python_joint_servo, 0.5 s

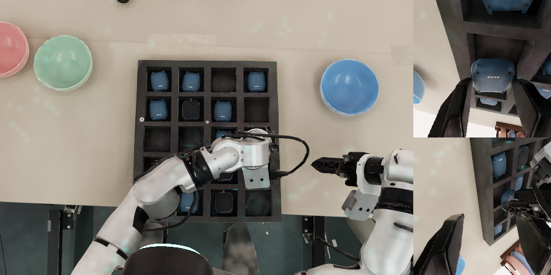R joints -96 -86 87 33 -107 -82 -74, 250 -260 137, 14 58 -81, 5 81 59, 48. L joints -92 -8 -56 50 53 -23 -71, 323 -135 66, 40 -12 -91, -6 98 -16, 37. Camera 102 -36 987, 22 1 -97, 6 -100 0
right.servo_j([-1.682, -1.505, 1.515, 0.575, -1.876, -1.430, -1.289])
right.gripper.move(0.048)
left.servo_j([-1.609, -0.135, -0.975, 0.879, 0.931, -0.399, -1.247])
left.gripper.move(0.037)

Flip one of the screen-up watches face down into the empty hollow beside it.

left.servo_j([-1.576, -0.163, -1.011, 0.922, 0.964, -0.390, -1.187])
left.gripper.move(0.025)
